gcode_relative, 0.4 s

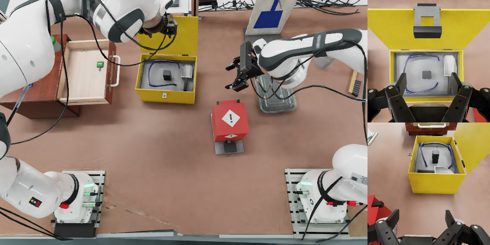R 455 -149 171, 7 70 -71, 99 -10 0, 88. L 544 118 359, 35 -6 -94, -10 -99 3, 72. Camera -39 5 1038, 32 4 -95, -1 -100 -5

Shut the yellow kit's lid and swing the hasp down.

T1 G91 G1 X0.0 Y0.0 Z0.0 A0.0 B0.0 C0.0 S87.9
T2 G91 G1 X21.9 Y-1.7 Z-1.0 A0.1 B0.0 C0.0 S72.1
